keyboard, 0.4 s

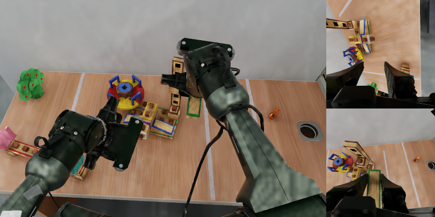R 81 496 409, 3 88 48, 99 5 -16, 31. L -132 567 329, 5 87 48, -34 47 -82, 53. Camera 712, 0 81 58, 100 0 0

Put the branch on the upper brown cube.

R> a14 r6 w21 i1 e2 x31 L> d3 s6 k1 q2 l3
